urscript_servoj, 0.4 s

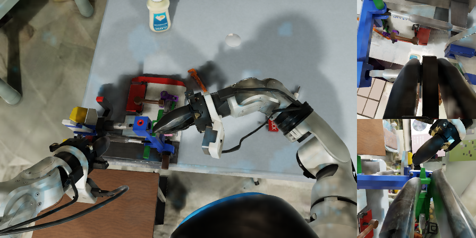R joints -59 -45 33 21 -13 -63 30, 284 10 171, 5 98 -20, 14 19 97, 18. L joints -109 91 -100 -19 60 -31 -6, 306 128 138, 53 -43 -73, 42 88 -22, 12. Camera 111 33 661, 33 -11 -94, -32 -95 0
servoj([-1.0256, -0.7845, 0.5764, 0.3728, -0.2218, -1.0959, 0.5200]) # right
rq_move(197) # right
servoj([-1.9006, 1.5818, -1.7496, -0.3344, 1.0480, -0.5348, -0.1020]) # left
rq_move(216) # left

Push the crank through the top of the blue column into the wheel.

servoj([-1.0408, -0.7546, 0.5803, 0.3849, -0.2533, -1.0806, 0.5161]) # right
rq_move(255) # right
servoj([-1.9029, 1.5825, -1.7492, -0.3316, 1.0472, -0.5348, -0.0994]) # left
rq_move(255) # left
